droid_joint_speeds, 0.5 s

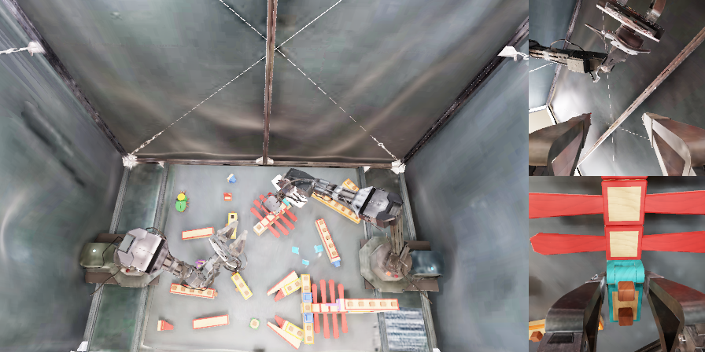R joints -32 25 1 1 66 -77, 238 -97 53, -2 -4 -100, 73 69 -4, 30. L joints -18 24 48 116 100 -12, 77 82 195, 74 -61 31, 67 57 -48, 54. Camera -220 17 1235, 43 -1 -90, 2 -100 2

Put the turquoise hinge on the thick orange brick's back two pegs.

[-0.01, -0.05, 0.10, 0.01, -0.11, -0.01, 1.00, 0.00, 0.00, 0.00, 0.00, 0.00, 0.00, 0.19]
